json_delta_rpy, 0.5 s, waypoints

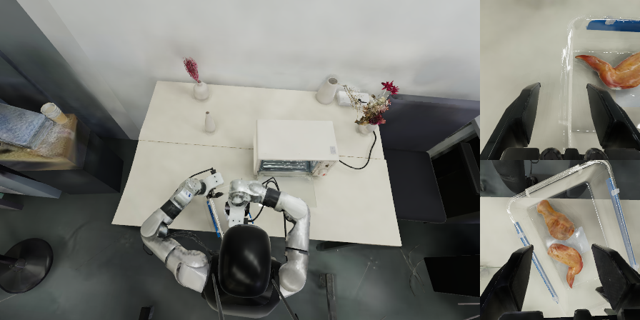R 206 31 108, -26 -1 -97, -4 100 1, 52. L 309 112 53, 27 -57 -77, -89 -45 2, 42. Camera 25 21 980, 42 2 -91, 9 -100 2

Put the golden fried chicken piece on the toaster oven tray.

{"right": {"position": {"x": -9.2, "y": 11.9, "z": -15.2}, "rotation": {"roll": -7.0, "pitch": -4.8, "yaw": 36.2}, "grip": 0.65}, "left": {"position": {"x": 0.1, "y": -3.1, "z": -0.5}, "rotation": {"roll": -0.1, "pitch": -0.5, "yaw": -0.5}, "grip": 0.51}}
